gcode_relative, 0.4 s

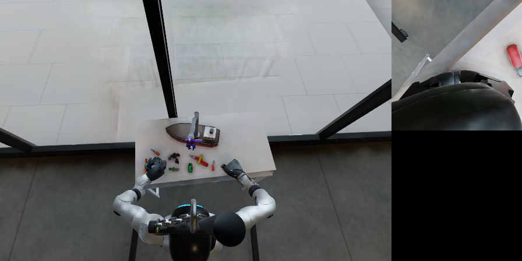R 275 -210 11, 4 7 -100, 61 79 7, 8, tips -28 79 129, -22 88 127, -57 44 58. L 334 194 82, 87 26 -41, 23 -97 -13, 27, tips 23 60 122, 23 90 125, 50 34 46. Camera 26 -8 1100, 42 -2 -91, -2 -100 1

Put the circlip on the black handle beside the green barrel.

T1 G91 G1 X-1.3 Y2.4 Z27.2 A-0.1 B0.2 C-0.4 S0.0
T2 G91 G1 X0.0 Y0.0 Z0.0 A0.0 B0.0 C0.0 S33.4
